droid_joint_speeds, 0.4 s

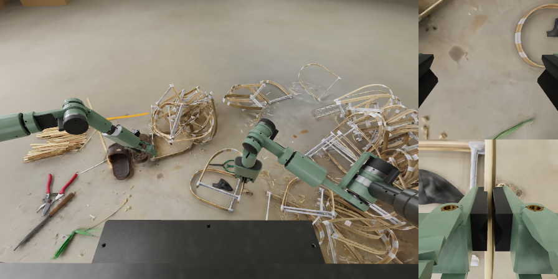R joints 140 -87 -129 -72 26 99 69, 553 -157 119, 22 -9 -97, -30 -95 2, 4. L joints 40 52 -28 -94 -67 56 -40, 619 258 228, 19 -41 -89, -38 -87 32, 74. Torso joints 16. Base. Camera 106 -1 899, 66 0 -75, 0 -100 0

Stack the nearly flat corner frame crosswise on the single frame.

[-0.07, -0.35, -0.15, 0.34, -0.23, -0.30, 0.25, 1.00, 0.00, 0.00, 0.00, 0.00, 0.00, 0.00, 0.00, 0.01, 0.000, 0.000, 0.000, 0.002]
